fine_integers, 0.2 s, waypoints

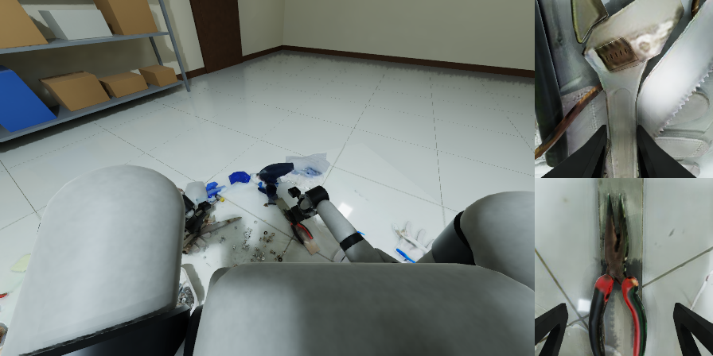R 480 -79 87, 27 13 -95, 47 -88 1, 82. L 440 394 25, 4 -2 -100, -54 -84 -1, 23. Base. Camera 64 60 759, 70 0 -71, 1 -100 0
47959,-7872,8670,-29525,-7330,-4657,8225,43957,39422,2480,30107,-8813,660,2267,0,0,0

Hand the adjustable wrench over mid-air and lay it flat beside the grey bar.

47963,-7896,8652,-29537,-7315,-4669,8296,44201,39351,2483,30124,-8822,793,0,-2,4,0
